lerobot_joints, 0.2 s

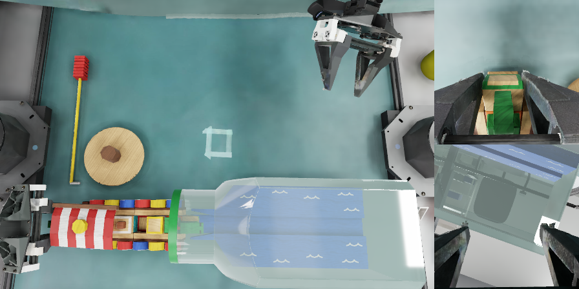R joints -52 7 29 44 102 15, 87 -223 180, -88 18 -44, -1 -93 -36, 60. L joints -68 -11 64 44 38 76, -160 310 40, 4 -42 -90, 100 1 4, 31. Camera -126 4 667, 21 -1 -98, 1 -100 1
{"right_j1.pos": -52.3, "right_j2.pos": 6.7, "right_j3.pos": 29.0, "right_j4.pos": 43.6, "right_j5.pos": 101.6, "right_j6.pos": 15.2, "right_grip.pos": 93, "left_j1.pos": -68.1, "left_j2.pos": -10.5, "left_j3.pos": 64.0, "left_j4.pos": 43.6, "left_j5.pos": 37.6, "left_j6.pos": 76.0, "left_grip.pos": 47}

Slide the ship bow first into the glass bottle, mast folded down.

{"right_j1.pos": -52.3, "right_j2.pos": 6.7, "right_j3.pos": 29.0, "right_j4.pos": 43.6, "right_j5.pos": 101.6, "right_j6.pos": 15.2, "right_grip.pos": 93, "left_j1.pos": -66.1, "left_j2.pos": -13.9, "left_j3.pos": 64.3, "left_j4.pos": 40.5, "left_j5.pos": 36.8, "left_j6.pos": 81.8, "left_grip.pos": 39}
